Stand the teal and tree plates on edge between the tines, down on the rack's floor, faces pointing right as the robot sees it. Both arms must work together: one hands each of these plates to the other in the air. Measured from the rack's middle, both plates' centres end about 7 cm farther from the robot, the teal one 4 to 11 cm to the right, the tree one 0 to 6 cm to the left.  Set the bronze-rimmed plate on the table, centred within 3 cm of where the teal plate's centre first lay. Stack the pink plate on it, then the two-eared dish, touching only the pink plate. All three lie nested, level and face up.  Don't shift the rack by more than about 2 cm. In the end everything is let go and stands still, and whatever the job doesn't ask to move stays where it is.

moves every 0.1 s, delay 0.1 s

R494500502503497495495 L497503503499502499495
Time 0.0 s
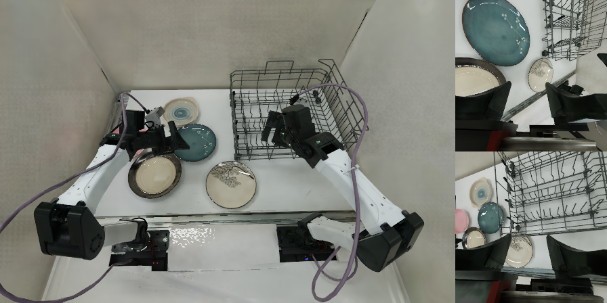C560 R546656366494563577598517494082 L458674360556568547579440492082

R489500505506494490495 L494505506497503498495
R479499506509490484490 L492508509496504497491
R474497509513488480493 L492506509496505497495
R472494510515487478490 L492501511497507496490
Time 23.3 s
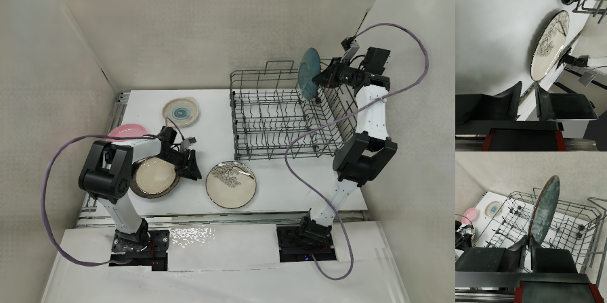C560 R584637421447534578585519549007 L476709341573567488567426496030

R502498501
R502497501 L502498501
R502497501 L502498501
R501498501 L502498501
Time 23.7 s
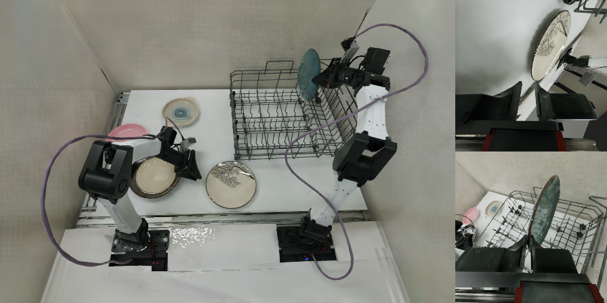C560 R584637421448534578585519549007 L476709341573567488567426496030

L502499501
L502499500
L501499500
hold
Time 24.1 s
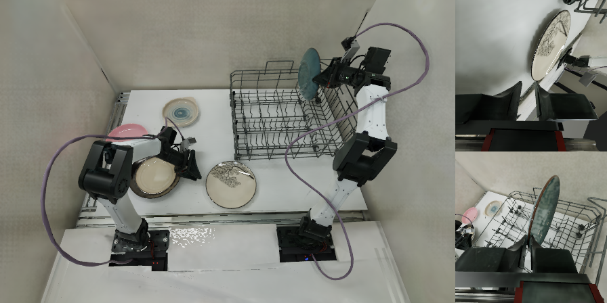C560 R584637422448534578585518549007 L476709341573567488567426496030

hold
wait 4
R501495504509501500494 L510504500
R502490508517502500494 L519509499501499499500
R502495507522504501494 L524515498
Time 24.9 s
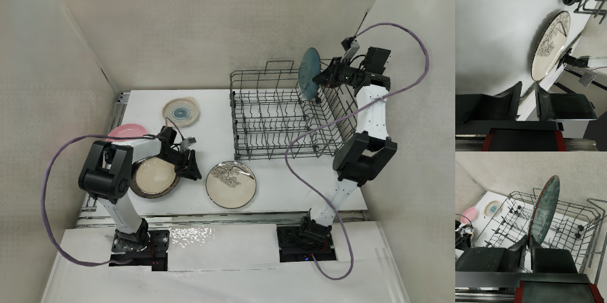C560 R585639423448532579585516550007 L477709342574567489567426496030

R499491501524504502494 L527519495
R499491498522504501494 L525516498
R501491498520504499494 L522512502501498500500
R502488499517503498494 L517507504
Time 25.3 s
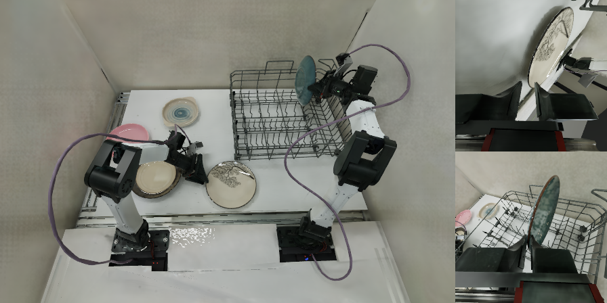C560 R585649424449523583586515548007 L485714338574566487566425497030

R504499497509502498494 L516506503
R506509495503502499494 L516507501
R506513494500502499494 L514508500
R507521495498502498494 L508507500501500503500
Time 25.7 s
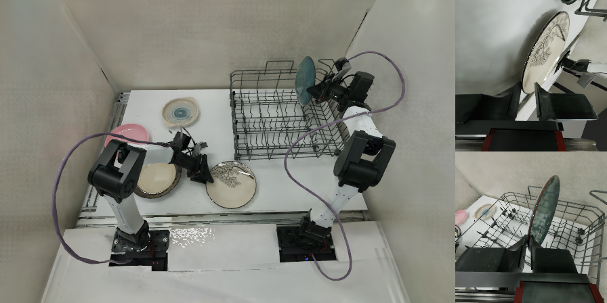C560 R586652424450520584587513548007 L490714338575565487565424497030

R507525497496501496494 L502505502502500503500
R504527499496501493494 L499504502502500502500
R502532499495502492494 L499503503502500502500
R500532499495502492494 L500504503502500502470
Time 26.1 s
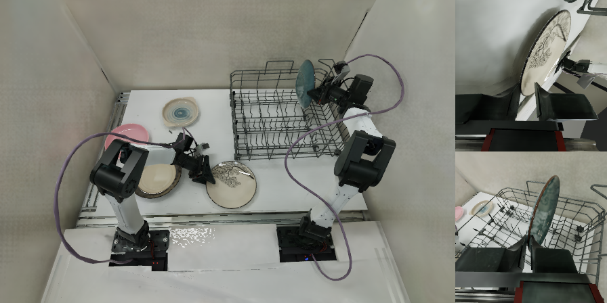C560 R586657423450524583587510549007 L491715338575565487565424497030

R501530500496503491494 L500504503502500502470
R499526500497503491494 L500501502502500501481
R499526500497504491494 L498500501503500503493
R500526500496504491494 L495497490503500499493
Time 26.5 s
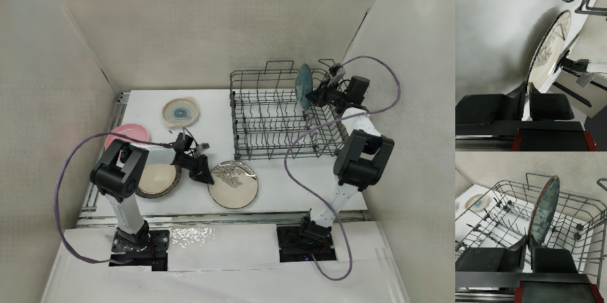C560 R585660423451527583586505550007 L491714338576564487564423497008

R501525499496505491494 L493495479503500495493
R502524499496505491494 L491482474500500489493
R502523499497505491494 L492469475498501483494
R504520499497505493494 L495458488498501480495
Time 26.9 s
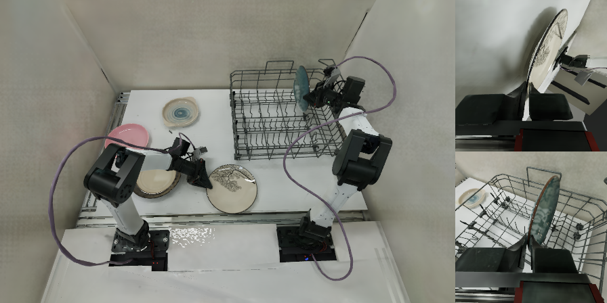C560 R583663423452531582587501550007 L490712331580558486559419499005

R505517499497505495494 L497451496499501477500
R505529494493505498494 L501451501500502478500
R503541489488505500494 L505449500501503477500
R502554484484506502494 L507449497501505477497
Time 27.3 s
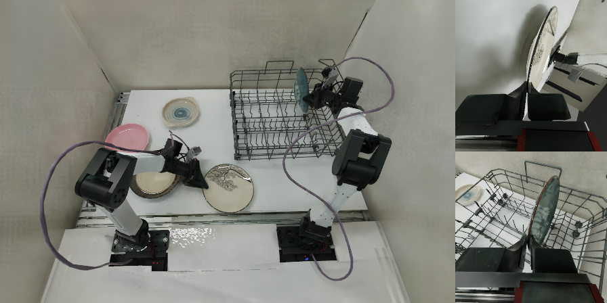C560 R584666423454534582587500549007 L487708332584553489554416503005

R501552484484505502494 L508452496501505478497
R502546484484505502520 L507460496502505482497
R503545482482506503520 L507467496502505485497
R504544480482505503518 L507469496502505486497
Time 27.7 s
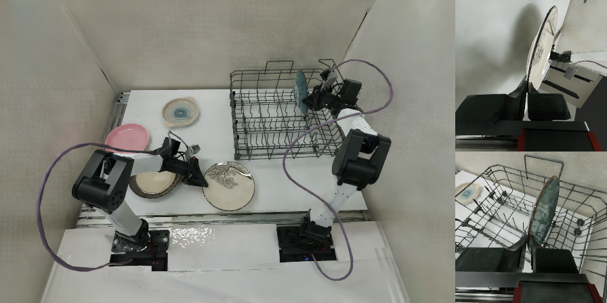C560 R584667422454535582587500549024 L487705332586549489550413503005

R505543478482506503500 L507469496502505486497
R508540466482504504500 L507469496502505486497
R511536454481504505500 L507469496502505486497
R517524439481503505510 L508455492501504486497
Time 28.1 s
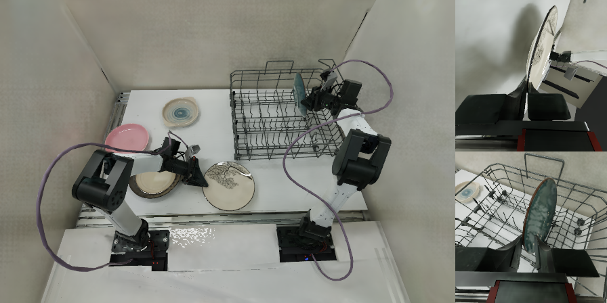C560 R585669420454536581587501549025 L487705332586549489550413503005

R521509431482503505510 L508442487499504486497
R507496427488500498512 L508428482498503486497
R490495424491497493505 L507423479496503487497
R472508427491495490500 L506428482496502490497
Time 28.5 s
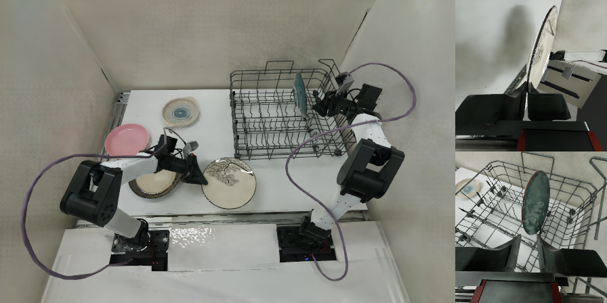C560 R594658406458536583588495547039 L487691330588546492546411502005

R465518434491494489500 L506433487496501492497
R465528442489496489500 L505440491497500493497
R466537445487497489500 L503444496498498494497
R469540447485500488500 L502447500499497496497
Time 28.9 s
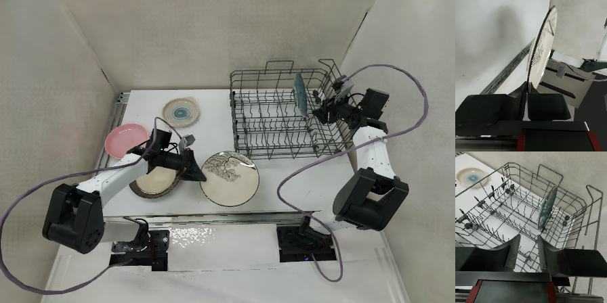C560 R583649391456534583581476553039 L487676327590544494544410504005

R472540447485501488500 L501447504501496497497
R472541448485502486500 L500449513502494499497
R473543448485503485500 L499452519503492500497
R476546451484504485500 L499457522503491501497
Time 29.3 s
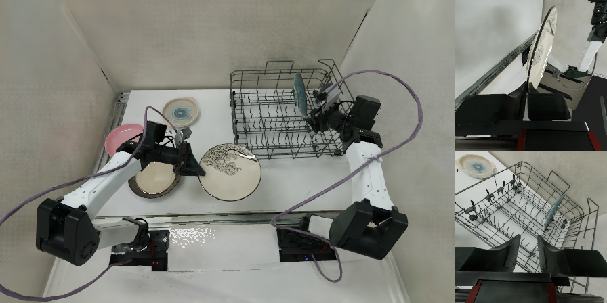C560 R571645380457536583573460555039 L487664329590544498544411506005

R478548454485505484500 L497460529504489501497
R479549456485506482500 L496461534505487502497
R483551460484506482500 L496464536506488502497
R483546464486507482500 L497468540506488502497
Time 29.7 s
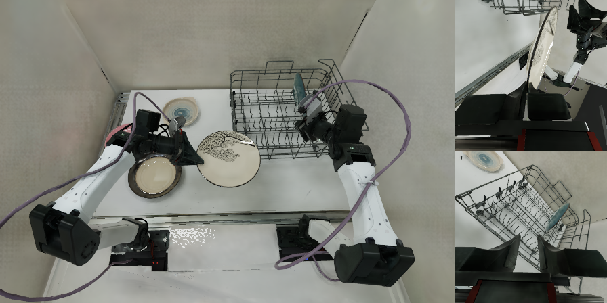C560 R557644369458537583563447556039 L485654337588547510547412509005

R485542469489508482500 L498474542505488503497
R482541471490507481500 L498478544504487504497
R495543478489509484500 L498482536505490502497
R496542484490510483500 L498482537506490502497
